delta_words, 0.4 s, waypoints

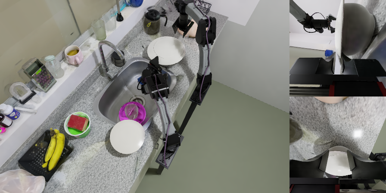R 259 925 1079, 15 95 26, 79 4 -61, 66. L 89 961 866, 65 -15 75, 10 99 11, 18. Camera 1223, 0 86 51, 100 0 0

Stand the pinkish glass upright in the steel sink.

R right 22 up 50 away 10 tipaway 1 ccw 17 tipright 4 close 9 L right 1 near 1 tipaway 0 close 18
